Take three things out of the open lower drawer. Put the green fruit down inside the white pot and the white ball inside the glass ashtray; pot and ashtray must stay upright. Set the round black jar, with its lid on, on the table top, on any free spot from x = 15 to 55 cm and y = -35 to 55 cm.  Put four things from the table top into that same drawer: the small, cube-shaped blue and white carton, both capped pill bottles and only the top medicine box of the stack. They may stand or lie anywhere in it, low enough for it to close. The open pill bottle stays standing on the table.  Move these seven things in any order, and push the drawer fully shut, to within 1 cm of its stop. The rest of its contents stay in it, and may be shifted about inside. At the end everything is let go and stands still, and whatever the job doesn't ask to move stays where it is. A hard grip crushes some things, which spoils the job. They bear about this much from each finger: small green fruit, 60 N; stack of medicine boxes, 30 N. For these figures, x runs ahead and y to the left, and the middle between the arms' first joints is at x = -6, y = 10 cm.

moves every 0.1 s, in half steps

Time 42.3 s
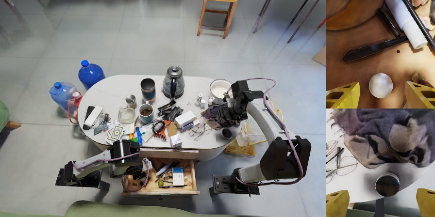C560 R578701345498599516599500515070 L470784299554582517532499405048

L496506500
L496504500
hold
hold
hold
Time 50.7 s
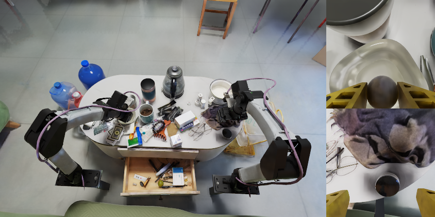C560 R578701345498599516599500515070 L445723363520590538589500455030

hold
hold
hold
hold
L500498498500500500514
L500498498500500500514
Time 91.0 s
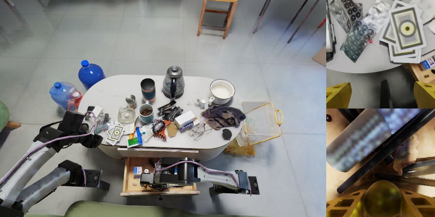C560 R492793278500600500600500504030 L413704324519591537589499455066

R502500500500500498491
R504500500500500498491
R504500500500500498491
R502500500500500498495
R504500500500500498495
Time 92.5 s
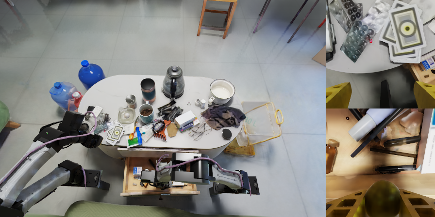C560 R496770278500600501600500504028 L413704324519591537589499455066

R538342523512504499500
R550348526514504497500
R559350527514506497500
R561348529516506497500
R563348531516508497500
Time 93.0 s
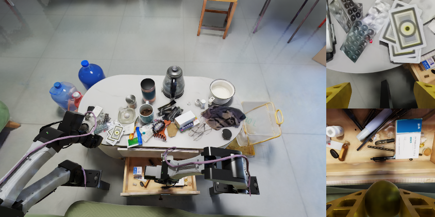C560 R503741282499600509600501503028 L413704324519591537589499455066

R565350533516508495500
R574360542516508495500
R577368552515506493500
R569388558514504495500
R559404561512502497500
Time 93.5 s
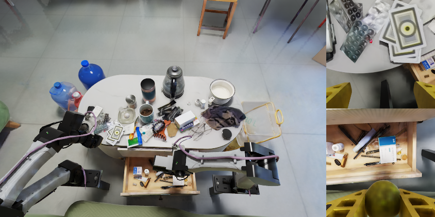C560 R514717289501599517600499497028 L413704324519591537589499455066

R554424564510498499500
R550434568510496499500
R548442572508494501500
R547448576508492503500
R545456578508490503500
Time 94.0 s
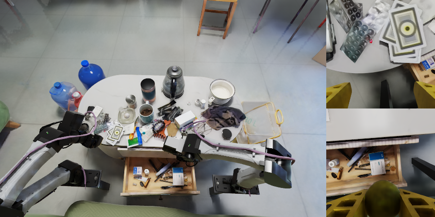C560 R525709303504598520600498493028 L413704324519591537589499455066

R543464579508488503500
R543470579506488503500
R543472579506488503500
R541472579508488505500
R537470579509486507500
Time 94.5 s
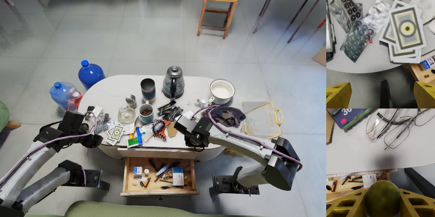C560 R535706318506598521600495493028 L413704324519591537589499455066

R533470582509486509500
R531468584509486509500
R525464586511486511500
R522464588511486511500
R522470588511486511500
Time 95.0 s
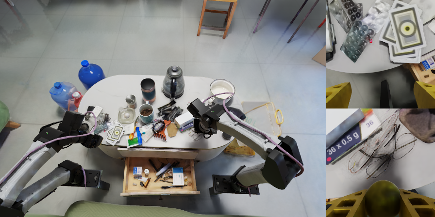C560 R546704333506597522600495493028 L413704324519591537589499455066

R524474588509486509500
R524474590511486509500
R524472592511486509500
R526474594513486509500
R528474594513486509500
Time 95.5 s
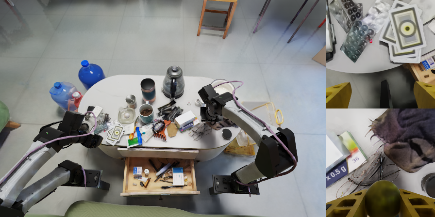C560 R555703348506597522600495495028 L413704324519591537589499455066

R530476594513488509500
R528474594513488509500
R530474596515488509500
R532476596515488509500
R534476595515488509500
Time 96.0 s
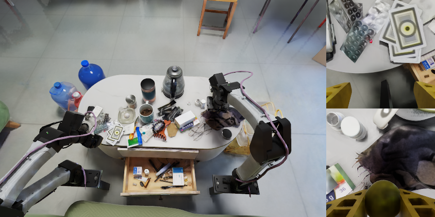C560 R565703363505597524600496496028 L413704324519591537589499455066

R534476595515488509500
R536476597515490507500
R536478595515490507500
R538478595515490507500
R538480589515490507500
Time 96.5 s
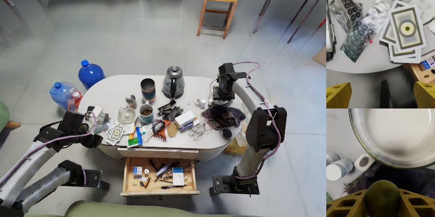C560 R574704379503596526600497497028 L413704324519591537589499455066

R526478566512490505500
R521478558510490505500
R517478553510492505500
R519478555510492505500
R518482547510494505500
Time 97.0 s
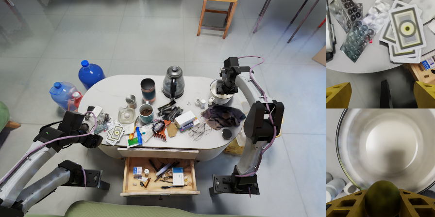C560 R579704388503596528600497498028 L413704324519591537589499455066

R518482541508494505500
R513480537510494505500
R509478535510494505500
R507478534510494505500
R507478534510494505500
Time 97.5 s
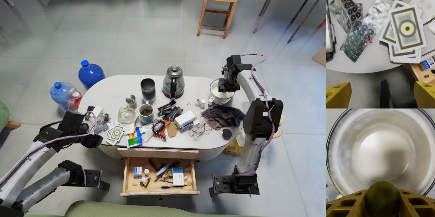C560 R582704392503596528600497499028 L413704324519591537589499455066

R509480533510496505500
R509480531508496505500
R506480526508496505500
R502480522510496505500
R497480516508496505500
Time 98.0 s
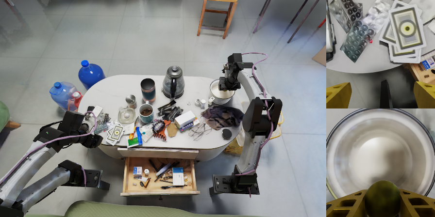C560 R584704394503596528600497499028 L413704324519591537589499455066

R497480516510496505500
R497480516510496505500
R498480518510496505500
R499480516510496505500
R501480516508498503500
R501482512508498501500
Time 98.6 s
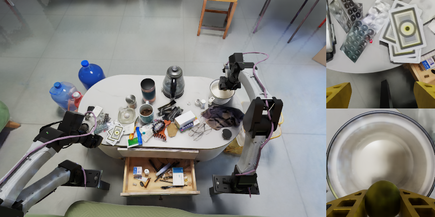C560 R584703395500595530600499500028 L413704324519591537589499455066

R499484510506498501500
R498492504
R498494500
R500494500
R500494500
R500494500
R502494500
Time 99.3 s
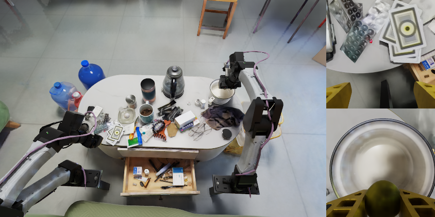C560 R583702396500595532600500501028 L413704324519591537589499455066

R500496498
R500496498
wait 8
R501510506494502499500
R501524514490502499500
R502542520486500499500
R500578518478500500500
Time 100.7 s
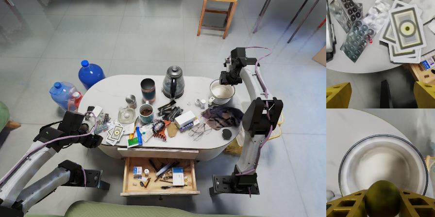C560 R583698400500594535600500501028 L413704324519591537589499455066

R499602506472500500500
R500600502474500500500
R500584498480500500500
R500572502486500499500
R500560502488500501500
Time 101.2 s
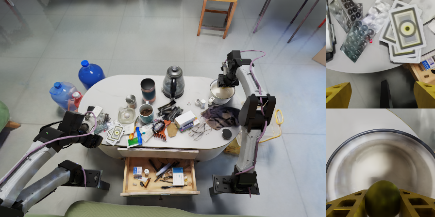C560 R583707401500596527600500501028 L413704324519591537589499455066

R500562502490500501500
R500564504490500501500
R500566504490502499500
R500568500490502499500
R500570500490500499500
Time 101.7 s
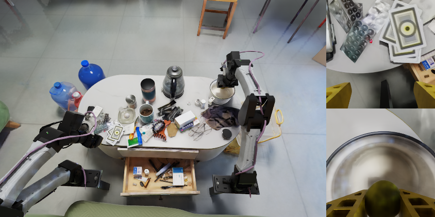C560 R583709402500596527600500501028 L413704324519591537589499455066

R500572498490500501500
R500576496488500501500
R499574494488500499500
R499568494488500499500
R501566492486500499500
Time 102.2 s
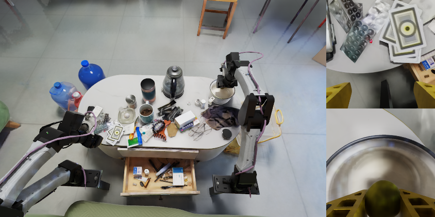C560 R583711403500596528600500501028 L413704324519591537589499455066

R499564490486500501500
R499564490486500501500
R499560490488500499500
R501554490488502499500
R499536492492500501500
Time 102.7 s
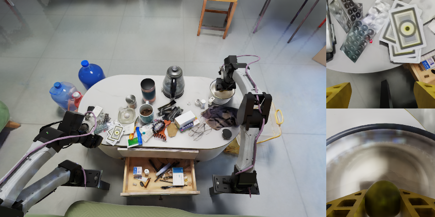C560 R583718402500597523600500501028 L413704324519591537589499455066

R500512498
hold
R500494502
R500494500
R500494500
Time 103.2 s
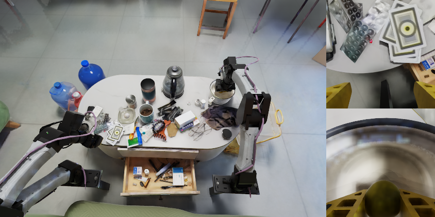C560 R583720402500598522600500501028 L413704324519591537589499455066

R500494500
R500492500
R502492500
R500492500
R500492500
R502492500
R502492500500502500517
R502494500500502500517
R500494500500500500511
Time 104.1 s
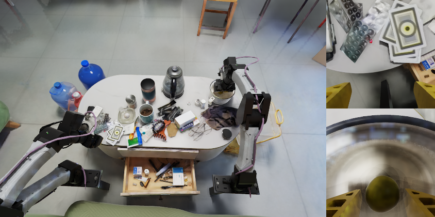C560 R583720401500598521600500501044 L413704324519591537589499455066

R500492502
R500492502
R500492504
R500484504
R500476504
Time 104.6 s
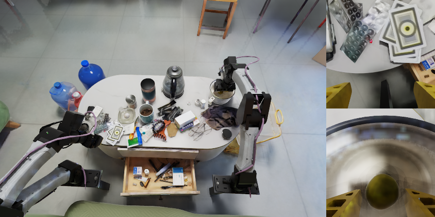C560 R583719401500598521600500501044 L413704324519591537589499455066

R500472502
R500472500
R497468494504500500500
R497464490
R492442477512494499500
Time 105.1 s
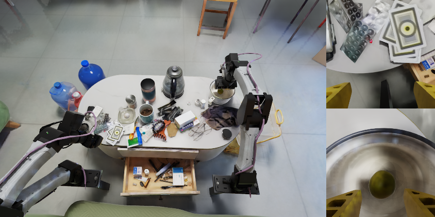C560 R583713402500597524600500501044 L413704324519591537589499455066

R485422463518488498500
R474432458514472497500
R466446473512458495500
R458480481503448494500
R452512474491442493500
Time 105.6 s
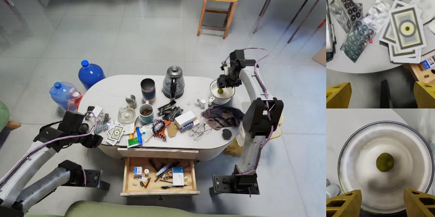C560 R581699395498595531598497517044 L413704324519591537589499455066

R449522468487440493500
R453520466485438493500
R453518466485438493500
R453516464483438491500
R453512466485438491500
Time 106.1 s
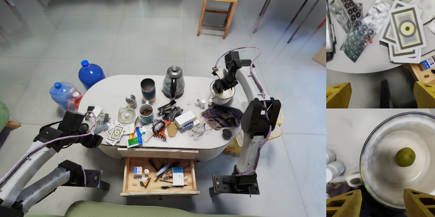C560 R575700390493597523587494549044 L413704324519591537589499455066

R451512468485438493500
R453518468483438493500
R455522468481438494500
R455528468481438492500
R455536466479438492500
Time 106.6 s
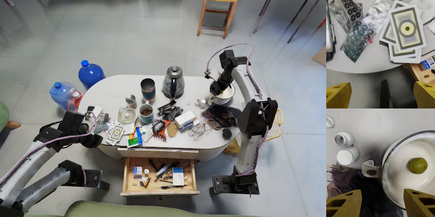C560 R568697387492598517564492576044 L413704324519591537589499455066

R453544462477438492500
R451546464477438492500
R449556470479444492500
R452562474481452494500
R458564479483462493500
